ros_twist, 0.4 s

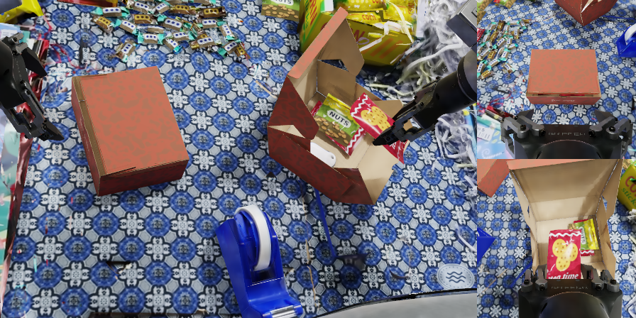R 433 -259 141, 15 20 -97, 70 -72 -4, 56. L 467 220 132, 11 -51 -85, -98 -21 0, 101. Camera 7 217 855, 45 -28 -85, -13 -96 25

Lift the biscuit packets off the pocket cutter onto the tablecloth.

right_twist: {linear: {x: -0.056, y: 0.001, z: 0.001}, angular: {x: -0.01, y: -0.01, z: 0.00}}
right_gripper: {position: 0.052}
left_twist: {linear: {x: 0.000, y: 0.000, z: 0.000}, angular: {x: 0.00, y: 0.00, z: 0.00}}
left_gripper: {position: 0.102}
